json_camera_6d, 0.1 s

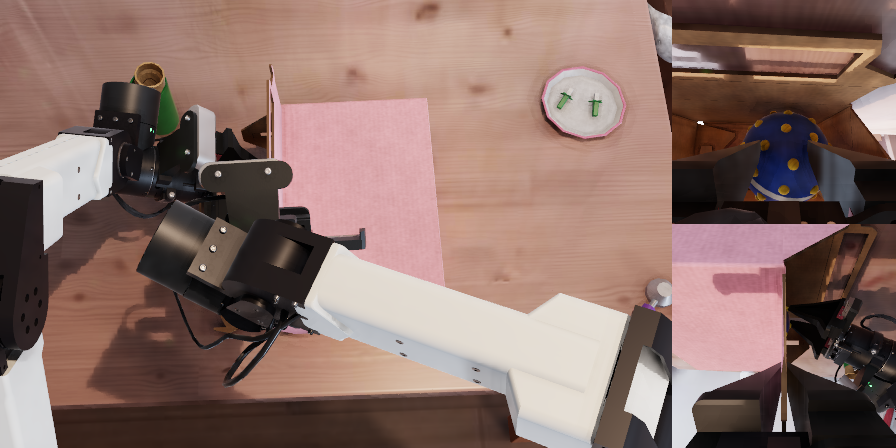R -58 -1 770, 1 -30 95, -100 6 3, 3. L -75 -38 924, 89 13 45, -8 -91 41, 42. Camera 885, 0 -39 -92
{"right": {"position": [-0.058, -0.001, 0.770], "rotation": [0.063, 0.953, 0.297, -0.998, 0.055, 0.033], "gripper": 0.003}, "left": {"position": [-0.075, -0.038, 0.924], "rotation": [-0.458, 0.400, 0.794, -0.079, -0.908, 0.412], "gripper": 0.042}}

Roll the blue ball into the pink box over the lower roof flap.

{"right": {"position": [-0.060, 0.000, 0.770], "rotation": [0.067, 0.954, 0.293, -0.998, 0.062, 0.028], "gripper": 0.000}, "left": {"position": [-0.085, -0.028, 0.933], "rotation": [-0.468, 0.389, 0.793, -0.087, -0.914, 0.397], "gripper": 0.042}}
